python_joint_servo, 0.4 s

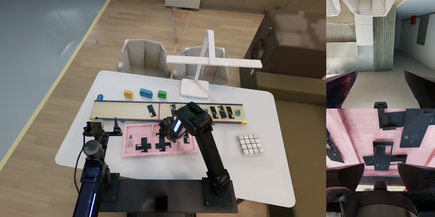R joints 38 131 51 16 20 31, 331 -46 51, 49 1 -87, -4 100 -2, 57. L joints -2 1 0 0 -1 0, 247 263 356, 100 3 -4, -3 100 -1, 84. Camera -151 -13 1073, 55 2 -84, 4 -100 0
right.servo_j([0.671, 2.284, 0.891, 0.283, 0.353, 0.539])
right.gripper.move(0.057)
left.servo_j([-0.027, 0.022, 0.000, 0.004, -0.025, -0.002])
left.gripper.move(0.084)

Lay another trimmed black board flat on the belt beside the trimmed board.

right.servo_j([0.666, 2.424, 0.922, 0.416, 0.347, 0.536])
